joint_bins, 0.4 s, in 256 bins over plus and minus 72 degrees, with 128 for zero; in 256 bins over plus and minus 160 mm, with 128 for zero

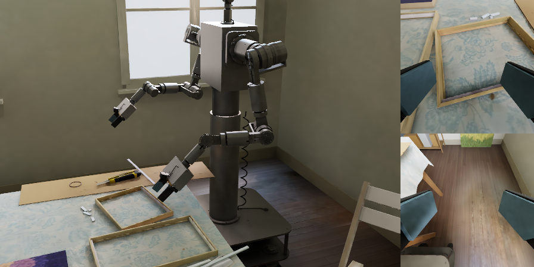R joints 110 -89 71 78 -9 -52 -157, 532 -396 135, 73 1 -68, 1 -100 0, 82. L joints -78 -89 107 -99 22 44 -24, 469 407 82, 73 2 -69, 0 -100 -3, 82. Torso joints 119. Base. Camera 804 1827 864, -32 -88 -34, -94 34 0

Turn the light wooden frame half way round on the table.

128 128 128 128 128 128 128 255 128 128 128 128 128 128 128 255 128 143 124 128
